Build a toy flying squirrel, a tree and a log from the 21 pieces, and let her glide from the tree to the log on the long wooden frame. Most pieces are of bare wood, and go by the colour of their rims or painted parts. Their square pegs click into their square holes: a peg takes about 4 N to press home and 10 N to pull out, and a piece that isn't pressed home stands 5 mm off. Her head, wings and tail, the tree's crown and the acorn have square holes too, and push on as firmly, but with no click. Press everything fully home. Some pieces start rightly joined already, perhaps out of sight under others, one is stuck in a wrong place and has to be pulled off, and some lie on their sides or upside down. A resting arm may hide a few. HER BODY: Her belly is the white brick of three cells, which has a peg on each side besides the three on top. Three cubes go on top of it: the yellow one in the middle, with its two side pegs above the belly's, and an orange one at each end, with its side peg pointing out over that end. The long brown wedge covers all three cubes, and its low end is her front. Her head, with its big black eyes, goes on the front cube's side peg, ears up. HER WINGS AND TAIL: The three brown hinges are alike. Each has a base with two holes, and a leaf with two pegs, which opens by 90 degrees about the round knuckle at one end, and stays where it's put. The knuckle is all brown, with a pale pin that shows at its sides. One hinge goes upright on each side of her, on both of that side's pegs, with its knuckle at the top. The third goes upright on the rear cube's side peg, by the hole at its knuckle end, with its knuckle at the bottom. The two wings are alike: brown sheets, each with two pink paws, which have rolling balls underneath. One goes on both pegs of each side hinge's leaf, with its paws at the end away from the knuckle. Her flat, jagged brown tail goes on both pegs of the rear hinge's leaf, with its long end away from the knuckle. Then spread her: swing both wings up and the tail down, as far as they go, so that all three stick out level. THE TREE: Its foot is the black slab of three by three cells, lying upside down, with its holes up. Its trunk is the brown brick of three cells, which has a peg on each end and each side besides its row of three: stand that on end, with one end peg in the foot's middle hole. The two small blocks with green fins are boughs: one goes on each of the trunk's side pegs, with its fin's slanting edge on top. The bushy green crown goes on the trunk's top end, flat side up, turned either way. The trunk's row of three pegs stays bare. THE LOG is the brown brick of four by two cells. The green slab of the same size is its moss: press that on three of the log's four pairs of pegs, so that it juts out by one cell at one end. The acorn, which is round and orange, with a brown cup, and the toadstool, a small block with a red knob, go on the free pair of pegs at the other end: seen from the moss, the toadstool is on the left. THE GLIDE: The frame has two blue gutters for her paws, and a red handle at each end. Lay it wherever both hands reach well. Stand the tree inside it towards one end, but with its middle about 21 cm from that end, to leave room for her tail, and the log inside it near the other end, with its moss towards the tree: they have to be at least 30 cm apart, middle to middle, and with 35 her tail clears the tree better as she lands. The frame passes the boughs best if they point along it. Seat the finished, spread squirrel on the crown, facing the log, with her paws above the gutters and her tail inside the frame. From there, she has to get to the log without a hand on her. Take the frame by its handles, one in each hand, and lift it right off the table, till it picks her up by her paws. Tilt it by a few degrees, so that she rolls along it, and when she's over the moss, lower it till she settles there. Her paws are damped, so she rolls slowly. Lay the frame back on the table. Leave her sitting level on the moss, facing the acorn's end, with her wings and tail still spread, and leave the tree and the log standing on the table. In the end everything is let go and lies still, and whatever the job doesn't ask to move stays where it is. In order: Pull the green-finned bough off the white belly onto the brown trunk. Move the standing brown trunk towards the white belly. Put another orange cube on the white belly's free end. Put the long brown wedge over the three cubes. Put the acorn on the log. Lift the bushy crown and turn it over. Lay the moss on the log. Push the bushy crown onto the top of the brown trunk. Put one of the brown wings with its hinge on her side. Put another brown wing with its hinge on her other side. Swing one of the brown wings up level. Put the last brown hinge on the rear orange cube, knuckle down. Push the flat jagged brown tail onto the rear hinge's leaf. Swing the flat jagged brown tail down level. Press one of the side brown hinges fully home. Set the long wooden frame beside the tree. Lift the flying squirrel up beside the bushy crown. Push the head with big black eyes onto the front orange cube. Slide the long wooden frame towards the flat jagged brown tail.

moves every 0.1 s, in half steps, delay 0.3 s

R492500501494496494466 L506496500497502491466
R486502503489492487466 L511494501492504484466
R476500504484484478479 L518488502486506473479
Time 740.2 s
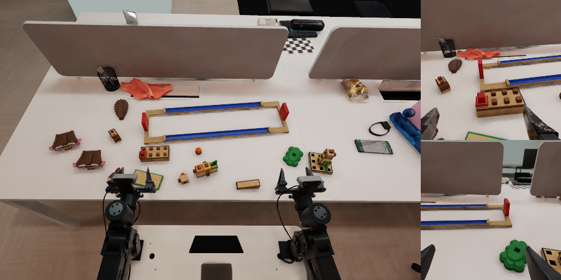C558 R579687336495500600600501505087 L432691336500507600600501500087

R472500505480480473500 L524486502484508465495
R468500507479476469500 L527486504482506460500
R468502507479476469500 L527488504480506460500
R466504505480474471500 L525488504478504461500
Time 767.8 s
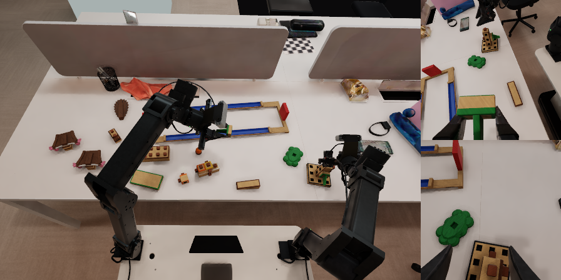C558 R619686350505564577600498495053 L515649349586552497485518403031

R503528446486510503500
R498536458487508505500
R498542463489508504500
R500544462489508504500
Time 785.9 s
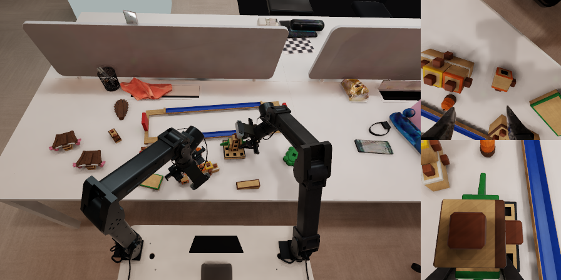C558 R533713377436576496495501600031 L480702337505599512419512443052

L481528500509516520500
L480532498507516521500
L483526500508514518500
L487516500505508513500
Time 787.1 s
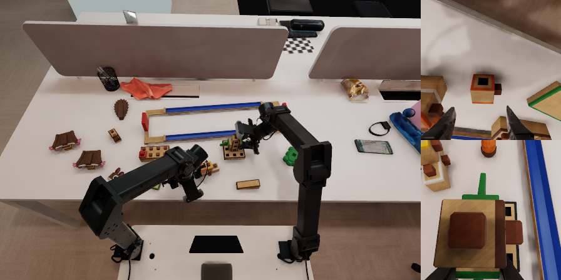C558 R533713376435576496495501600031 L476714335492597523409502459052

L487504500501502508500
L489504499501502508500
L489504499501502508500
L487504500501502508500
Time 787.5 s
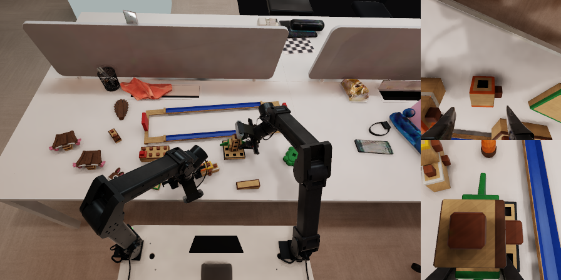C558 R533713376435576496495501600031 L476714336492597523409502459052

L491504499500502506500
L495502498
L497502499
L497500499
hold
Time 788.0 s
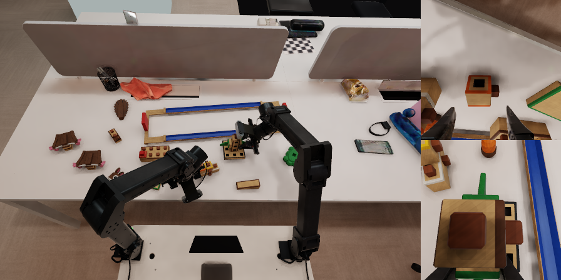C558 R533713376435576496495501600031 L475715336490597523409500459052

R501506502
R501512502
R501512502
R501514502
R501516502
R501516502
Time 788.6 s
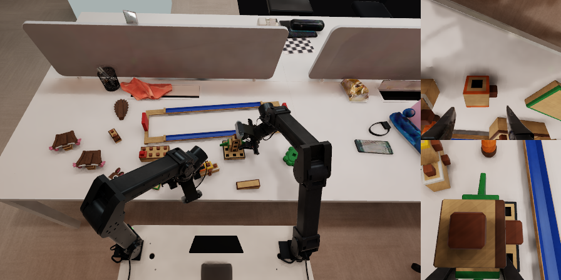C558 R533713376435576496495501600031 L474715336489597523409499460052

R501516504
R501512502
R501510502
R501510502
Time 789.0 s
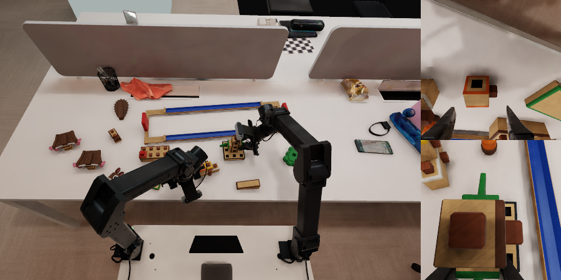C558 R533715376435576496495500600031 L474715336489597523409499460052

R501508502
R501508502
R501508502
R501506502
hold
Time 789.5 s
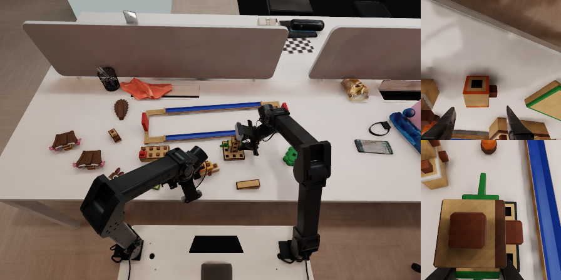C558 R533715376435576496495501600031 L474715336489597523409499460052

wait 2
L498520507500508500505
L496536512500512500505
L500530513501510497500
L504526511501506497500
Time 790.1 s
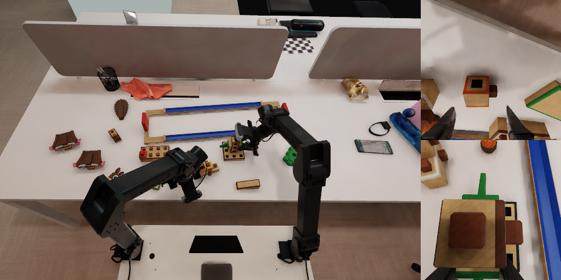C558 R533716376435576496495501600031 L474715336489597523408499460053

L505526509
L503526508
L502518506
L504516505
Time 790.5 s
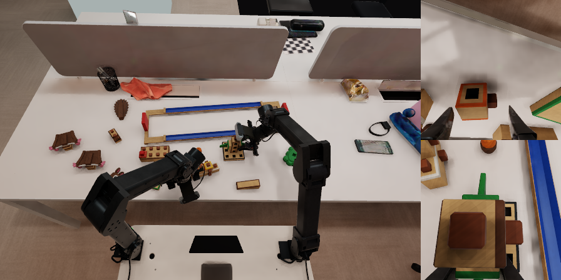C558 R533716376435576496495501600031 L473721337490596524406499465056

L504516505
L502518506
L502516506
L503514503
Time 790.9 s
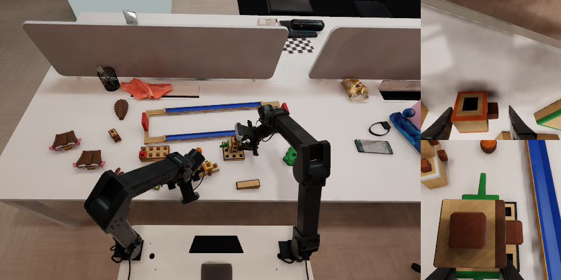C558 R533716376435576496495501600031 L473724338490596524406499466056

L503512503
L503508501
L503506501
L504504501
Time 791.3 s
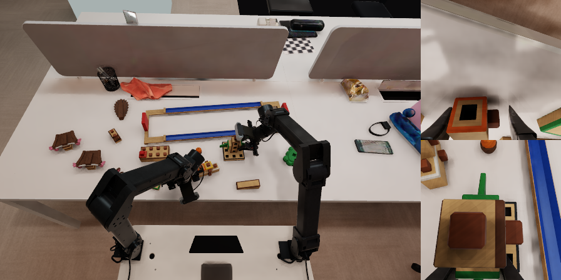C558 R533716376435576496495501600031 L473726339490596525406499466056

L504504501
L504504501
L503504501
hold
hold
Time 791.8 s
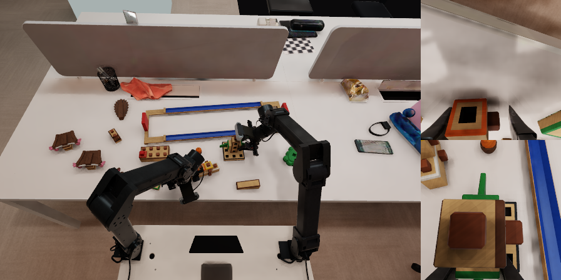C558 R533716376435576496495501600031 L473727339490596524406499466056

hold
hold
hold
R500502500501500497523 L500500500500500500460
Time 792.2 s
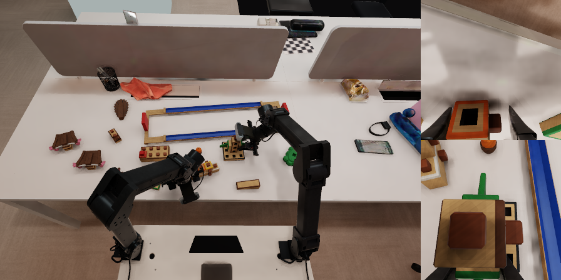C558 R533716376435576496495501600031 L473727339491597524406500465056

R500502500501500497523 L500500500500500500460
R500502500500500500519 L500500500500500500460
R499500496 L500500500500500500460
R498498494 L500500500500500500460
R498498494 L500500500500500500460
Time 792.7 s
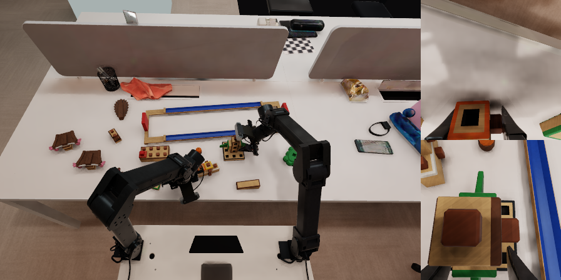C558 R533716377436577497495500600052 L473727339491597524406500465042

R499498496 L499482498
R497496499 L497464497
R497496499 L499448496497490497490
L499442496496480493490
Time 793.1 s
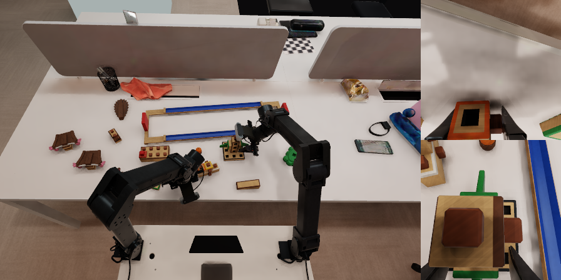C558 R533717377436577496495500600053 L473727339491597524406499465042

L498464494494468487490
L499484492491460486490
L502496493490458484490
L503498497490456484490
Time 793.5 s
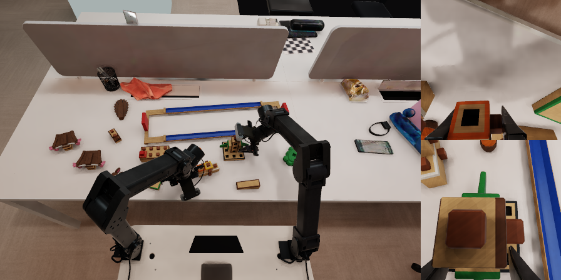C558 R533716376435576496495501600053 L473718339493597522410503457042

L503498497490456484490
L503498497489456487490
L505496496489456487490
L505496496489456487490
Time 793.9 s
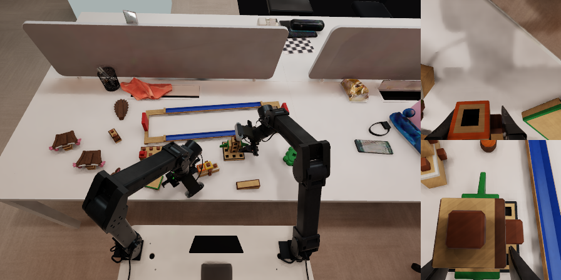C558 R533716376435576496495501600053 L473717339496599516423507437042

L505496496489456487490
L505496496487456487490
L506496498487456487490
L506494498487456487490
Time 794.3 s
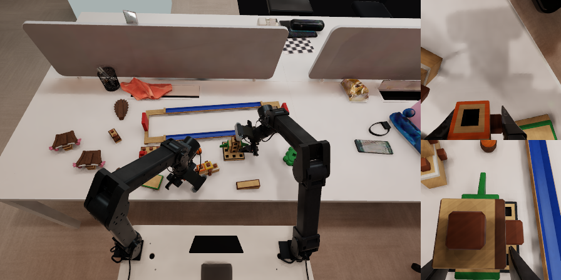C558 R533716376435576496494501600053 L474717339501600508446508416042

L505494496485456488490
L505494496485456488490
L506494498486456490490
L508492497486456490490
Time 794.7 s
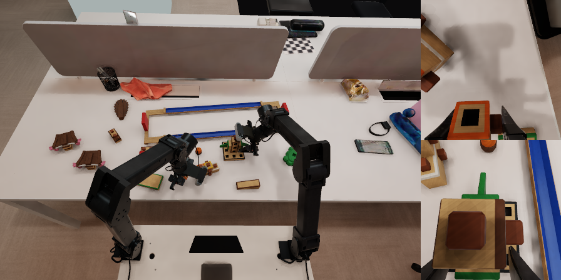C558 R533716376435576496494501600053 L475716339507600502471504405042

L508492497484456491490
L506492498484456491490
L506492498484456491490
L506490498482456491490
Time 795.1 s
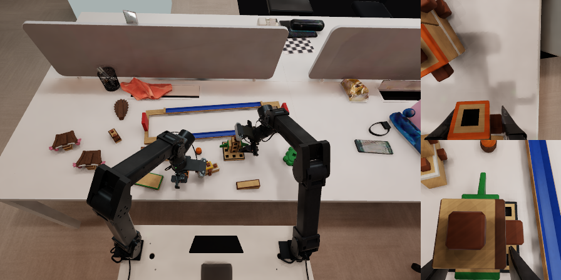C558 R533716376435576496494501600053 L475715339512599497494498400042

L508490497482456491490
L506490498482456491490
R513486502 L506490498480458492490
R524472502 L506490500480458492490
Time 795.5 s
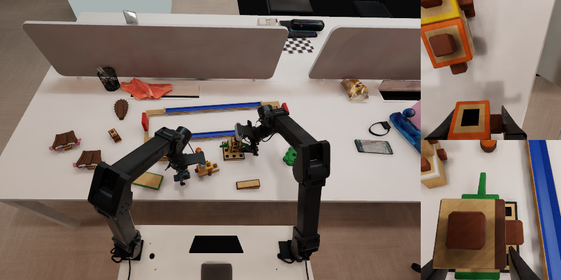C558 R533716376435576496494501600053 L476714340519598492524487404042

R538456500 L508488499480458492490
R547448496 L508488499480456492490
R548442486508494499500 L506488500481458494490
R544442474516488499500 L506488500479460494490
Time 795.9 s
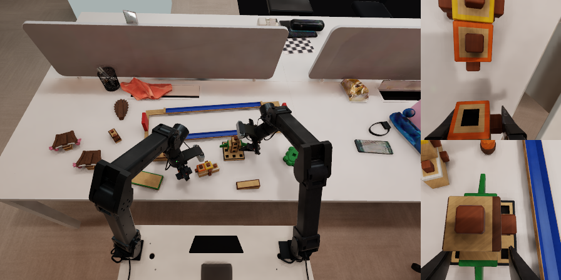C558 R536711377435576496495501600053 L477712340526596487547476415042

R529460480516490497500 L506490500485472494490
R517474475521486495500 L506490498484472495490
R510478467529480492500 L506488500482466496490
R502476470537476490500 L507486502477460495490
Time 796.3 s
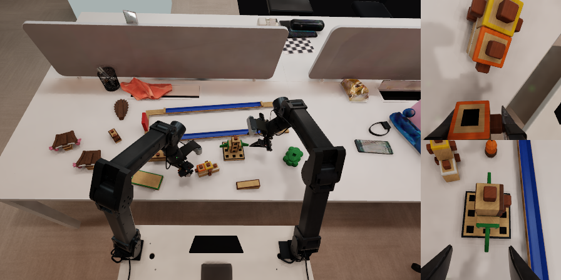C558 R544701375435576500492494600053 L477711341531594484563467429042

R493478475538474489500 L507484502477458495490
R486488477538474489500 L507484502477458493490
R482492479538476487500 L507484502475460494490
R475494483538476487500 L505484502475460494490
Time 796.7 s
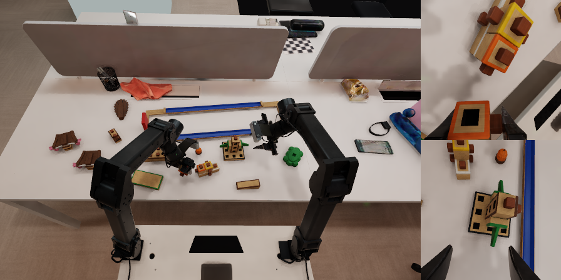C558 R544694368437578507478474594053 L478709342537591482577458451042

R472496486538476489500 L505484502475460496490
R466498488538476489500 L506482504473460496490
R461498490538476489500 L508482504473460495490
R452496491539478491500 L505482502473462495490
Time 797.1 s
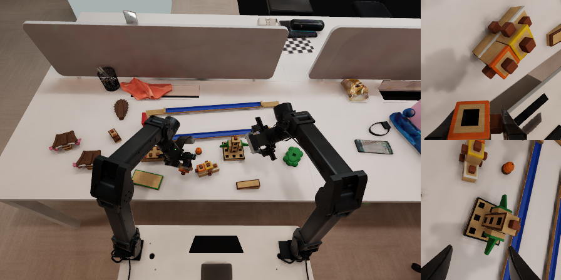C558 R538691362440579515461455581053 L478707343545587480585451478042

R449496492540478493500 L505482502471462495490
R440494493540478495500 L506482504471462495490
R436492492540478495500 L506480504471462495490
R460494499528488497500 L504486501480476496490
